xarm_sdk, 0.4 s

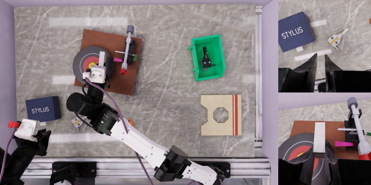R 463 148 155, 97 -10 -23, -12 -99 -7, 18. L 216 344 192, 62 -13 -77, -21 -98 0, 14. Camera 359 1 856, 0 1 -100, 0 -100 -1
right.set_servo_cartesian([462.7, 148.4, 155.2, -163.8, -75.9, -22.7])
right.set_gripper_position(176)
left.set_servo_cartesian([215.6, 343.9, 192.0, 179.9, -39.7, -11.9])
left.set_gripper_position(143)

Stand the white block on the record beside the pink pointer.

right.set_servo_cartesian([462.8, 138.2, 125.7, -180.7, -74.2, -7.9])
right.set_gripper_position(0)
left.set_servo_cartesian([215.7, 343.9, 192.0, 179.8, -39.8, -12.0])
left.set_gripper_position(144)
